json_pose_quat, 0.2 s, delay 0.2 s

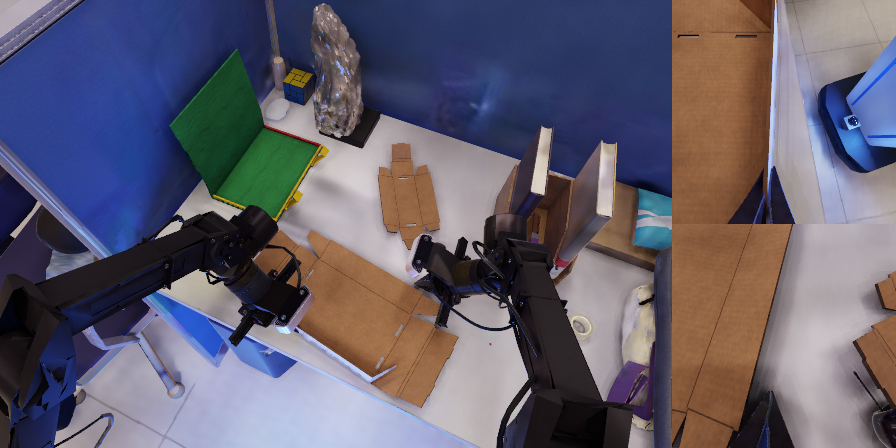R 506 -150 12, 8 63 -77, 99 -13 0, 0. L 369 49 29, -22 -64 -74, -94 34 -1, 2. Camera 166 -77 747, 50 13 -86, 24 -97 0
{"right": {"position": [0.506, -0.150, 0.012], "rotation": [0.224, -0.708, -0.620, -0.253], "gripper": 0.000}, "left": {"position": [0.369, 0.049, 0.029], "rotation": [0.292, 0.536, -0.763, 0.213], "gripper": 0.002}}

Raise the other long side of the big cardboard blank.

{"right": {"position": [0.471, -0.138, 0.027], "rotation": [0.226, -0.706, -0.621, -0.255]}, "left": {"position": [0.367, 0.050, 0.025], "rotation": [0.291, 0.537, -0.765, 0.204], "gripper": 0.000}}
